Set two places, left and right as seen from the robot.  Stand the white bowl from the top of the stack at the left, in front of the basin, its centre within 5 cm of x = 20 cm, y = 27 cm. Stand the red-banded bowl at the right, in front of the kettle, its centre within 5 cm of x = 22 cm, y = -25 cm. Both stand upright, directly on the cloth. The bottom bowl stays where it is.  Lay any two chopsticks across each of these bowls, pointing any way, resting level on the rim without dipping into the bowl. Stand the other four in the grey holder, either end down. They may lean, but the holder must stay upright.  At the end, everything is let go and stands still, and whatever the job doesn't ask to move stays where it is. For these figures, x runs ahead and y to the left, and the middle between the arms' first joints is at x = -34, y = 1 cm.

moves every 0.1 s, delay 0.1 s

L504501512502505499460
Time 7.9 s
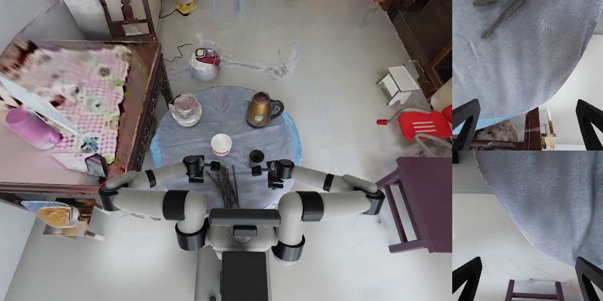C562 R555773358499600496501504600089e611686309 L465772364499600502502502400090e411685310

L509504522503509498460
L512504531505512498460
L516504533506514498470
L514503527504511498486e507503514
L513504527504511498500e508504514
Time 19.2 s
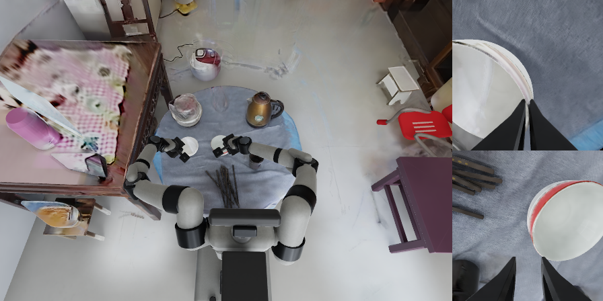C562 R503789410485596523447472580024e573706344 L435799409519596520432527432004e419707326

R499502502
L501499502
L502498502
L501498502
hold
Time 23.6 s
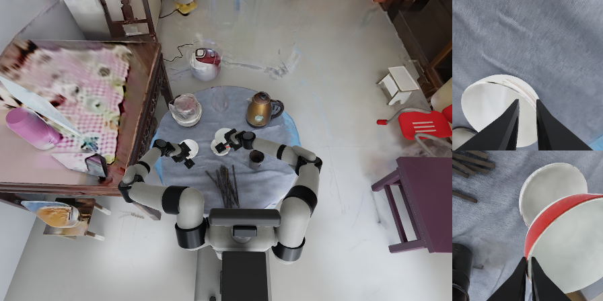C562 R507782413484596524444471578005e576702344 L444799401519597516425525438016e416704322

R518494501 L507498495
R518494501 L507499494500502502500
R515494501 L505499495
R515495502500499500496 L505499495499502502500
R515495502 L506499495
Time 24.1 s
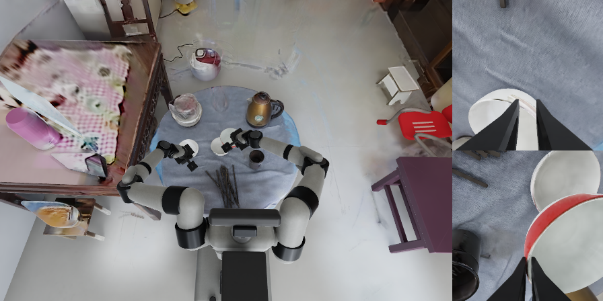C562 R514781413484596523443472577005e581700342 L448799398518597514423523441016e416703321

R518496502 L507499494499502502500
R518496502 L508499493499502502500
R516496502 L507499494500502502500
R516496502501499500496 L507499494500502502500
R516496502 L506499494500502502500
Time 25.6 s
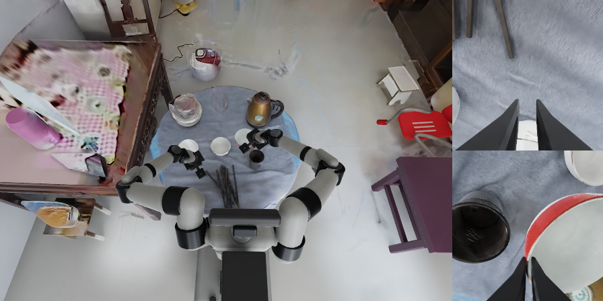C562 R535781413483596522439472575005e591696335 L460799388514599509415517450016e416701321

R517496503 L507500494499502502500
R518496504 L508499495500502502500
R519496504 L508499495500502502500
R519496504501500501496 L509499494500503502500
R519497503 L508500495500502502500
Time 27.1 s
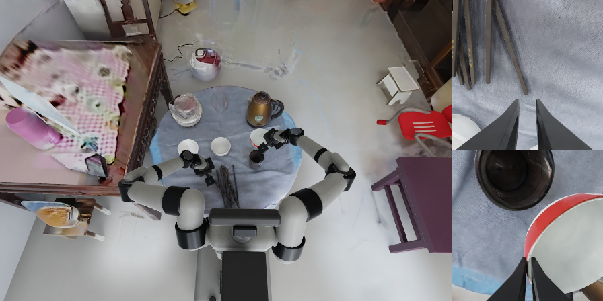C562 R557781414481596521437471572005e597693330 L473800378508600505409510459016e417702321

R517501502500500499496 L509499494500502502500
R516502501 L509500494500503502500
R517503501 L511499495500503501500
R517503502501499501496 L510499494499502502500
R518503502 L510499494499502502500
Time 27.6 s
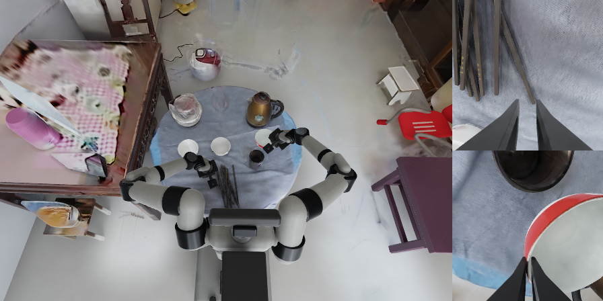C562 R563782414481596521436472571005e598694329 L477801375507600504408508463016e418702322

R519503501 L511499494500503501500
R517504500 L510500494500503501500
R516503501500500500496 L509500494
R515504502 L508500495500502502500
R514506502501499500496 L509500494500502502500
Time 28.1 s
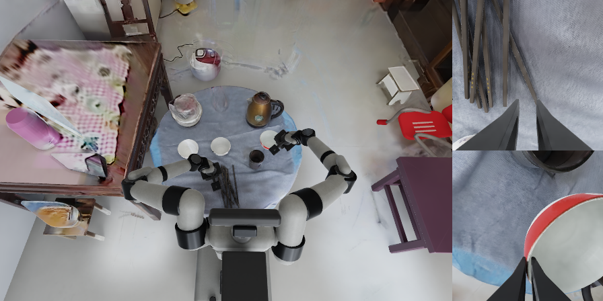C562 R571785414481596520435472571005e599696329 L481801372505600503406506466016e419703323

R513507501 L510501493500502502500
R511507500 L510501494500503501500
R510507501 L510501494499503501500
R511507502 L510501493499503502500
R510506502500499500496 L510502492499502502500
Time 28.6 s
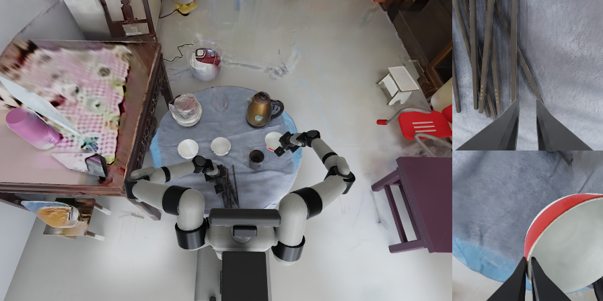C562 R578789414481596521435472570005e598698330 L485802369503600502405503470016e420705325

R509506501 L509501493499502501500
R505503501 L506500497
R504504501 L504502497
R504504502 L503505496
R505505501 L502506497500501501500
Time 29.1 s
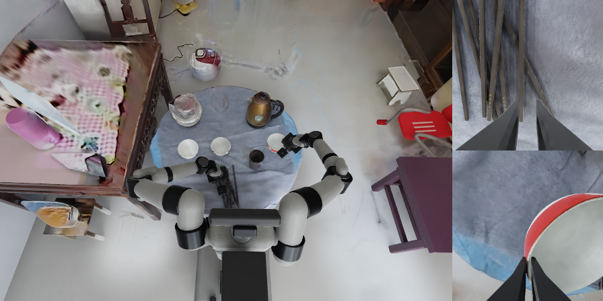C562 R582792414482596520434473570005e598701331 L488802368502600501404502473016e421706326

R504505501501499501496 L502506497
R504504501 L502506497
R503503501 L501505497
R502502501 L501505497
R502502502 L501505498500500501500
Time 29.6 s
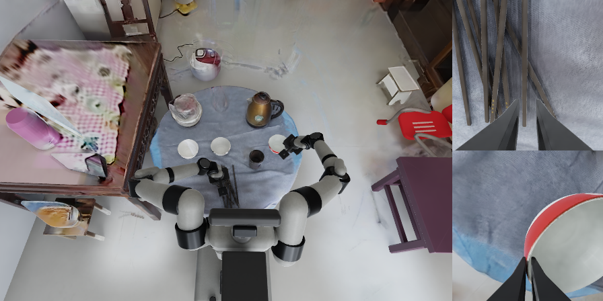C562 R584795414481596520433472569005e597703331 L490804367502600502404502474016e422707326

R503502502 L501505498
R503502501 L501505498
R503502501 L500505498499500501500
R502502501 L500505497
R503502501 L500504497
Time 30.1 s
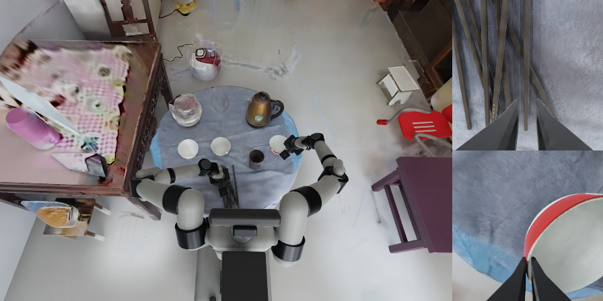C562 R585797414481596520433472569005e596704332 L490805367502600502403502474016e423708327

R502502501 L501504497
R503502501 L500505497
R502502501 L500505497499501501500
R502501502500499500496 L500505498
L500503498
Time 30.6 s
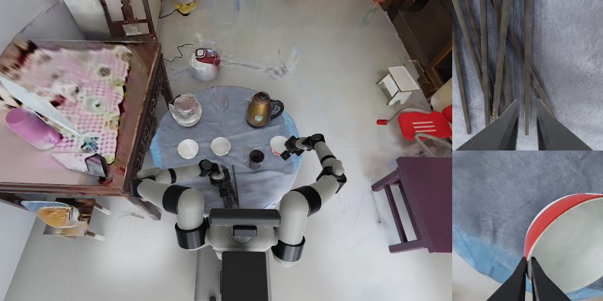C562 R587799414481596520433472569005e595706333 L491807366501600501403501475016e423709327

R500499501 L500502497
R500498501 L499502497
L499502497
R500498501 L499502498
R500498501 L500501499
R500498501
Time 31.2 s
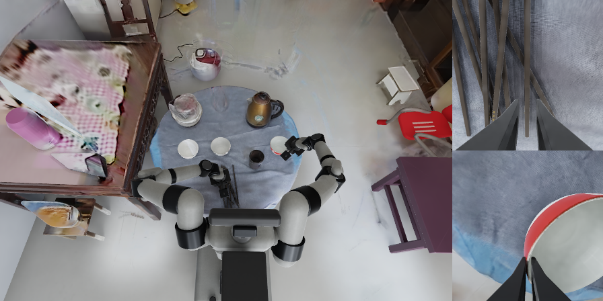C562 R587800414481596520433473569005e595706333 L491807366501600501403501475016e424710327

hold
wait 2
R500501501 L501506499
R500503502 L502512499
R501504501 L502514498
R500508499 L503513499
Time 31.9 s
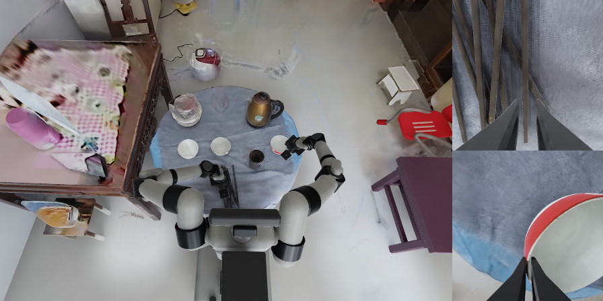C562 R587799415481596521433472568005e594707334 L491810366500600500403500475016e425711327

R499510499 L503513501
R499510499 L502511501
R498509499 L502508501
R498509499 L502506501
R498507499 L503504501
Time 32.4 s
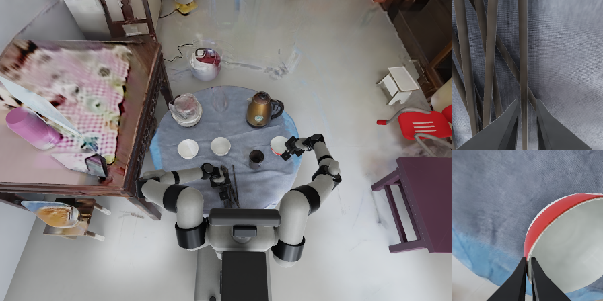C562 R588802415481596521433472569005e592709335 L491816365499600500403499475016e426715328

R498507498 L503502501
R498505499500500501518 L502501502501500499485
R498503499500500501518 L501500502501500499485
R499503498500500500514
R500504497
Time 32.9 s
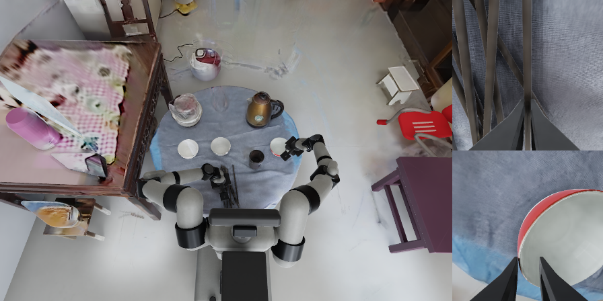C562 R587803416480596522433471568021e591710335 L491817365500600500403500475006e427716328

R500503497
R500502499
R501502499
R501496497499500499506 L499499500
R500489496499499500506 L497498500
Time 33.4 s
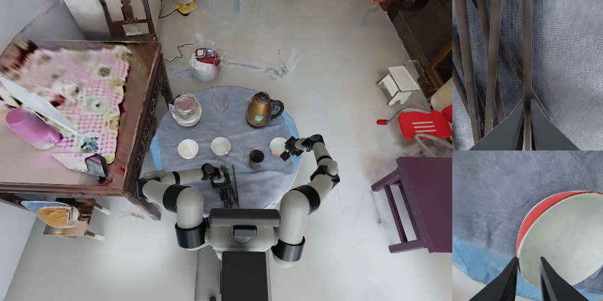C562 R587803416480596521433470568022e592710335 L492817365500600501403501475006e426716328

R503485496 L496497500
R506482498 L495497499
R505484496500500498500 L496497498
R504491497 L497498498
R500492497499499498500 L499495498
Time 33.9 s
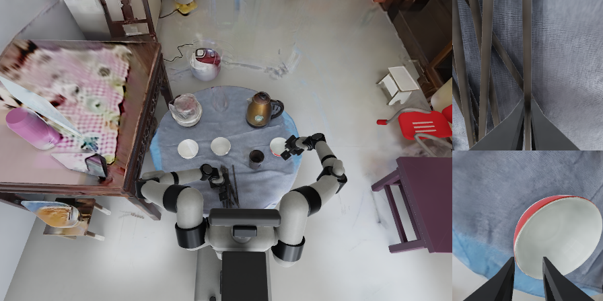C562 R585797414478595522432469567026e596705332 L490817365501600501403501475006e425715327

R495493496499498498500 L500492499
R492491496499497498500 L499489500
R492490496499497498500 L499489500
R493490496499497497500 L498490500
R493491495499497497500 L498490499
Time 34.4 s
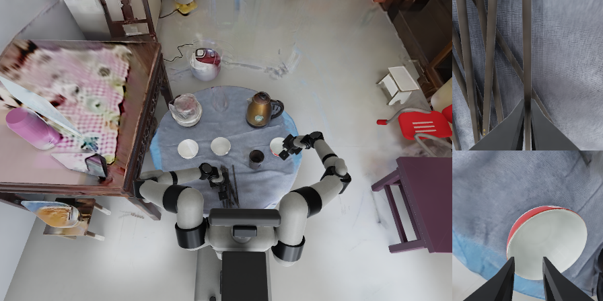C562 R581793413479596520428471563026e597701331 L490814365501600501403502475006e424713327

R493490496499497498500 L498490499
R494492496 L499491499
R494493495499498498500 L497491502500499501496
R492495494499497497500 L494490505500497500496
R490494495499497497500 L492490508500496500496
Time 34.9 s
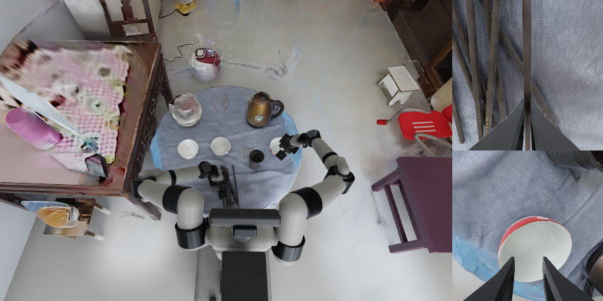C562 R576789411480596518424473559026e598698330 L489810365501600501403501475006e423710326

R490493496499497498500 L492490510501496500496
R491494495500497498500 L493488511501496499496
R491494495499497498500 L493488511501495499496
R491495494499497498500 L493489512501495499496
R491494496499497498500 L495490511501496499496
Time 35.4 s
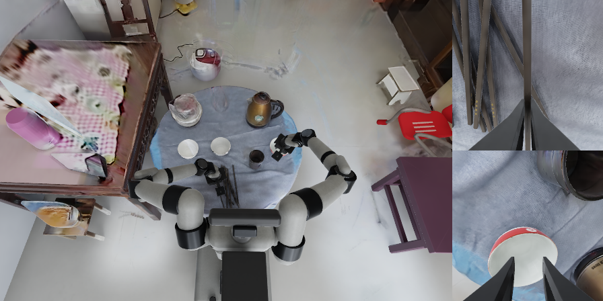C562 R569787409481597516420475555026e599696329 L485807368501600501405502469006e422708325

R489496495499497498500 L495490511501496499496
R489498495499497498500 L493491512502496499496
R487499494499496498500 L491492513502495499496
R488499495499496498500 L491492513501494499496
R487498495499496498500 L492492514501494499496
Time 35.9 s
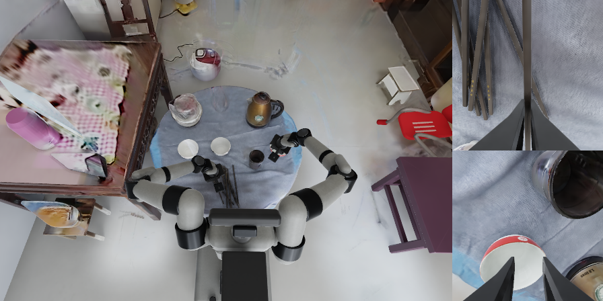C562 R564785407482597514416477550026e598694329 L483804372503600502407504463006e420706325

R485498495499496498500 L490492515502495499496
R486498495499497497500 L490493514502495499496
R488498496500497497500 L490493513501495500496
R487498495500497498500 L491493513501495500496
R487500495499496498500 L490494513501494500496
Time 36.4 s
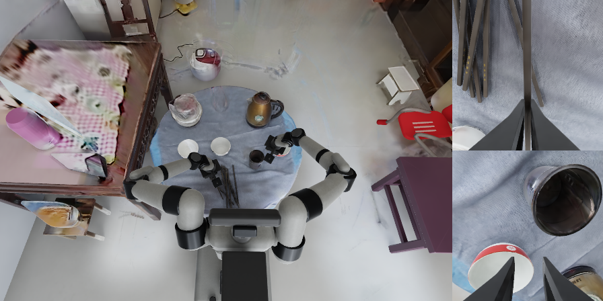C562 R557784404484598513413480545026e597693330 L479802377504600504410505457006e420704324

R486501495499496498500 L489494514501494499496
R485500494499496498500 L489494514501494499496
R486500494499496498500 L490494513502495499496
R487500495499496498500 L491495512501495499496
R487500495499496497500 L490495513501495499496
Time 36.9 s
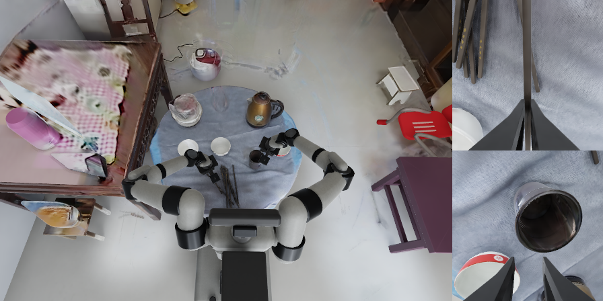C562 R550784402484598511410481540026e596693331 L475800382505600505414507450006e419703324

R487501495500497497500 L491495513501495499496
R487500496500497498500 L492496511501495499496
R488500495500496498500 L491496512501495499496
R488500495499496497500 L490496513501495499496
R486501495499496497500 L490496513501495499496
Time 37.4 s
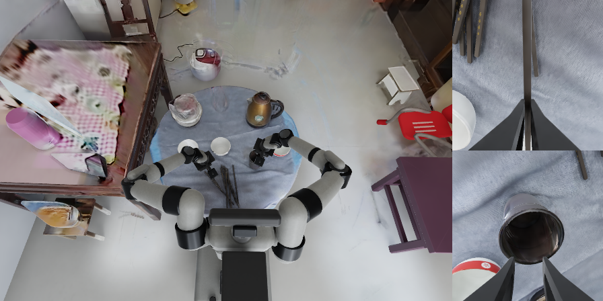C562 R543784400485598509408483535026e594693333 L471799388506600507418509444006e419703324

R486500495500496498500 L491496512501495499496
R486500495500496498500 L492496512501495499496
R488500495500496497500 L492496512501495499496
R489500496500496497500 L493496511501495499496
R488501495500496497500 L493497511501495499496
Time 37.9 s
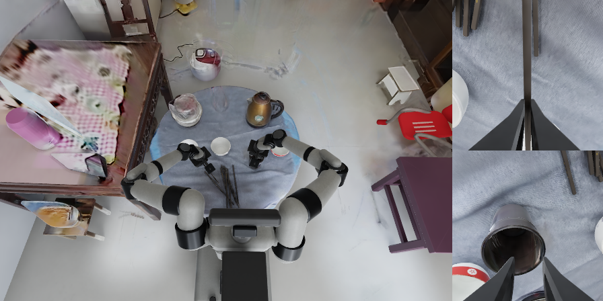C562 R535784398487599508406485529026e592694334 L466797393506599509422510438006e419703324

R488502496500496497500 L492498512501495498496
R486502495499496498500 L491498513501495498496
R487502495499496497500 L494498511500495498496
R488503494499496497500 L496497510500496498496
R487503494500495498500 L495497511501496499496
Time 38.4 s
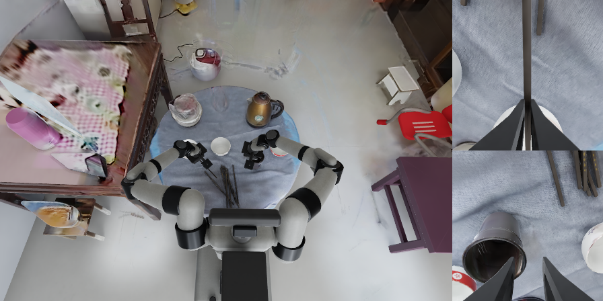C562 R528785395488599506404487523026e589695337 L461797398507599511428512432006e419703325

R487503495500496497500 L494497511501496499496
R489503495499496497500 L496498510500496498496
R488504495500496498500 L495498510500495498496
R489506495500496498500 L495498510501496498496
R489508494499496497500 L494498511501496498496
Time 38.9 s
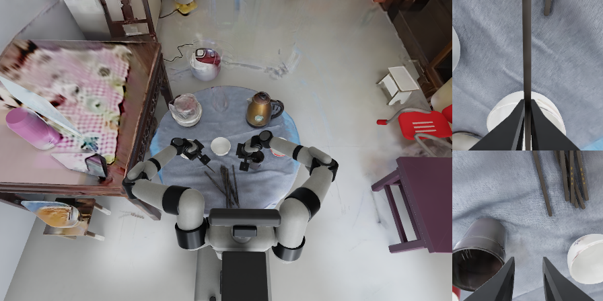C562 R521785394490599506402489517026e586696339 L457796403507599513433514427006e419704326

R488509494499495497500 L494497512501495498496
R489509494499495497500 L495497511500495498496
R490509493499496497500 L496497511500496498496
R489509494499496497500 L494498511501496499496
R490508494499496497500 L495498509501496499496
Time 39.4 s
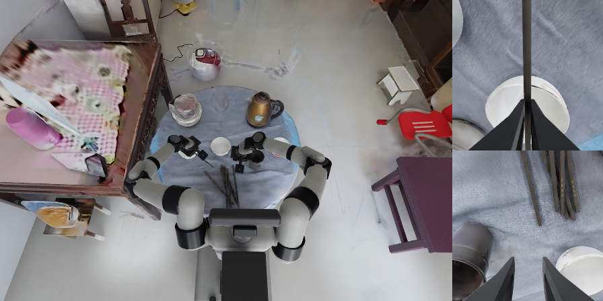C562 R515788392492600504401491511026e581699341 L453796409508599515439516423006e420705327

R492509495499496498500 L495498509500496498496
R492511494499495498500 L494498511500495498496
R491513494499495497500 L493497511501495498496
R490512493499495497500 L496498510501496498496
R490511493500495498500 L495498510500496499496
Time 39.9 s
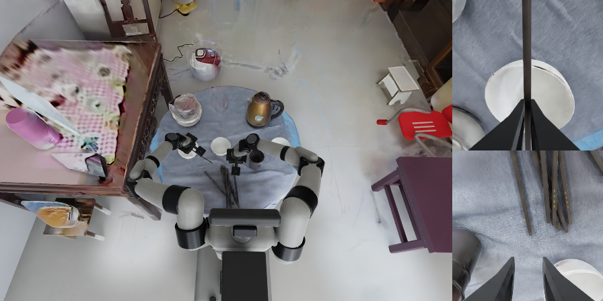C562 R510792390494600503400493505026e577702343 L449795413508598516445518419006e421706328

R492512494500496498500 L495498511500496498496
R492512495499496498500 L496497510500496498496
R492510495499496498500 L495498508500496499496
R494507496499497498500 L498499505
R497507496499498498500 L499500505500498499496
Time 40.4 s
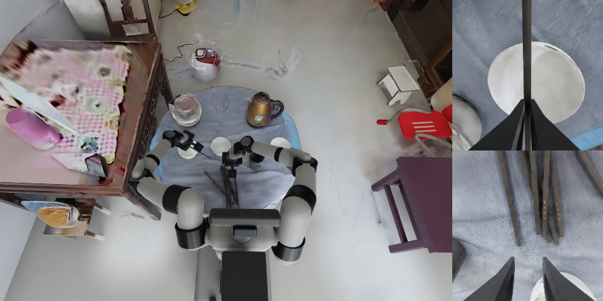C562 R505797388495600502400495500026e572706345 L446795418508598518450520416006e423707329

R499509497500498498500 L498501505500498499496
R499510497500498498500 L498501505500498499496
R498510497 L499501505500498499496
R497508497499498499500 L499500505
R498507497500497499500 L499500504500499499496
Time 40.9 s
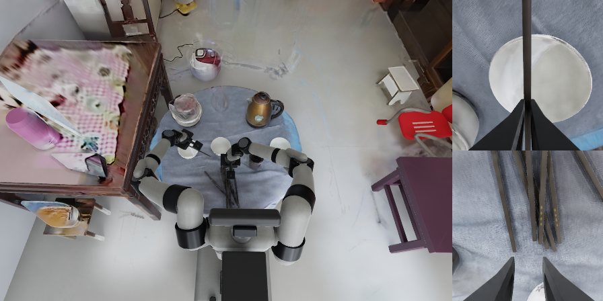C562 R503800388496600502400497498026e570708345 L444795420509598519454520414006e424708331

R498507497 L499500504
R498507497 L499500503500499499496
R498507497499499499500 L499500503
R498506498 L499500503500499500496
R497505498500498499500 L499500504500498500496
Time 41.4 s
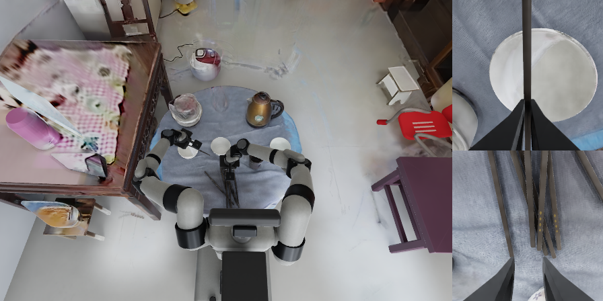C562 R502803387498600501400498497026e568710345 L443796421509598519455521413006e425709331

R497505498 L499500504
R498506497 L498500504
R498506497499498499500 L497500504501499500496
R498506497 L499500504501499499496
R497505498e498507499 L499500503
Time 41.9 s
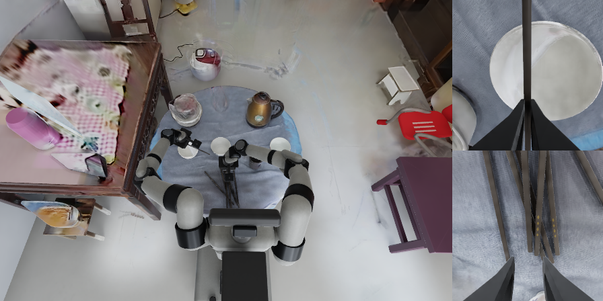C562 R501805387499600501400499495026e566711346 L442797422508598519457521412006e426710332

R497505498 L499500503500499499496
R499504497 L500499503
L502498502
L502498501
L502498501
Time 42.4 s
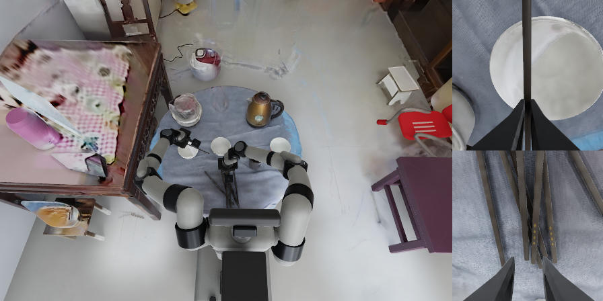C562 R500807385498600500400498494026e566713345 L441797423509598519458521412006e426711332

L501498501
L501498501
L501499501
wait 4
R500506500 L500502501
R498512500 L499504502
R497513499 L498505502
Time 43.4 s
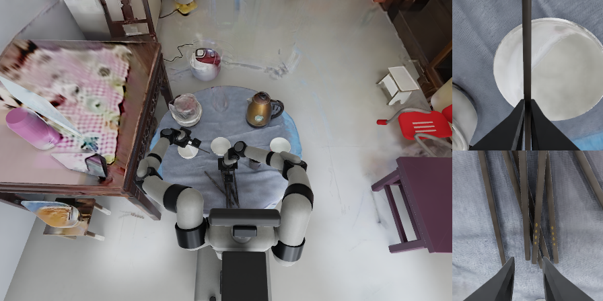C562 R501808386500600501400500493026e565714345 L442797424510598520458522412006e427711333

R496512499 L497508501
R496512500 L497510501
R497510499 L497508501
R497507498 L499508500
R497505500 L499507501
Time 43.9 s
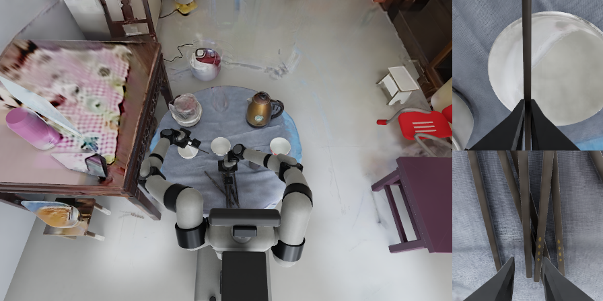C562 R501814386501600501400501494026e562717345 L441800425509598519458521412006e429713334

R498504500 L499507500
R498503500 L499507499
R497502500500500502474 L499504500500500500516
R497501500500500502474 L498502500500499500516
R498500499500500501488 L498501500500499501513
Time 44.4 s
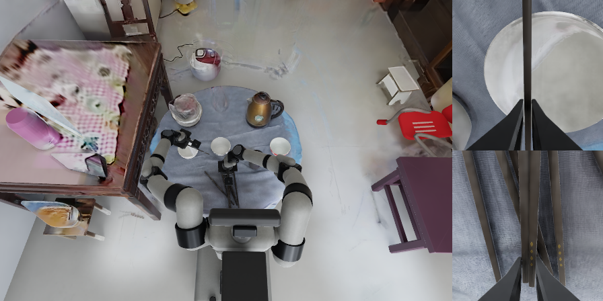C562 R501816386500600501400500493013e561718345 L441802425510598519458521412013e430714335

R498500499500500501489
R498500500500500501489 L498501500
R499500500500500501489
hold
R500494500 L499498500
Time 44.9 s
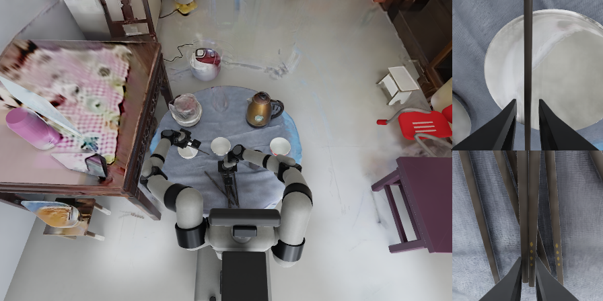C562 R500816386499600501400500493012e562718345 L441802425509598519459521411020e430714335

R501488501 L499495499
R502484501500501500490 L501492499
R506484503 L498492499
R508485503 L497491500
R506489503 L499493500
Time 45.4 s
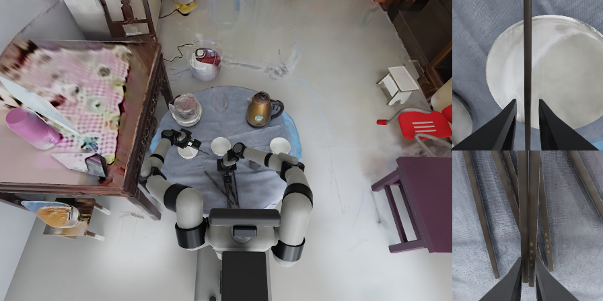C562 R499810385497600500400497493012e564715345 L441801424509598519458521412020e429713334

R508490504501504499490 L502494497500501500496
R511490504500506499490 L503495495500502500500
R514489506500506499490 L503494495500502500500
R515489507501506499490 L503493496500502500500
R514488506501506499490 L503493495499502501500
